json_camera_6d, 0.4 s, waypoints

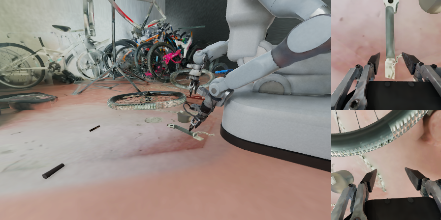R 232 -134 1305, -9 92 39, 66 -24 72, 69. L 160 107 900, -31 72 62, 72 -24 65, 53. Camera 457, 0 -94 -34
{"right": {"position": [0.232, -0.134, 1.305], "rotation": [-0.749, -0.320, 0.580, 0.656, -0.236, 0.716], "gripper": 0.069}, "left": {"position": [0.160, 0.107, 0.900], "rotation": [-0.619, -0.648, 0.444, 0.720, -0.241, 0.651], "gripper": 0.053}}

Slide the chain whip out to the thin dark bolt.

{"right": {"position": [0.232, -0.134, 1.305], "rotation": [-0.750, -0.320, 0.579, 0.655, -0.237, 0.718], "gripper": 0.070}, "left": {"position": [0.148, 0.133, 0.924], "rotation": [-0.621, -0.646, 0.444, 0.717, -0.240, 0.654], "gripper": 0.053}}
